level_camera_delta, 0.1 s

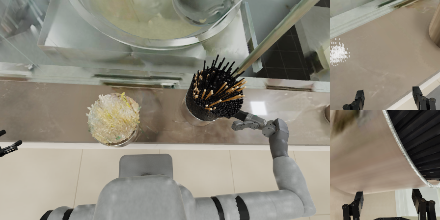R 411 805 297, -70 43 57, 1 -80 61, 72. L -529 683 88, 40 58 71, 88 -1 -48, 72. Camera 875, 11 94 31, 99 -11 0

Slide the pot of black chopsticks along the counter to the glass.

R472495500500495505500
